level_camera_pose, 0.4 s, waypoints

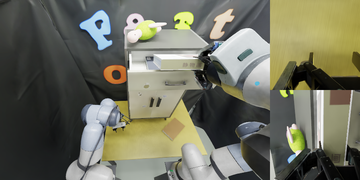R 221 202 320, -1 42 91, 1 91 -42, 38. L -163 1172 451, 9 93 -36, -97 0 -26, 74. Camera 1309, 1 73 68, 100 -1 0
R555550330499542591501591458038 L459793363509593464403500474074

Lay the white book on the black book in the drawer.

R553542345494551586502586449000
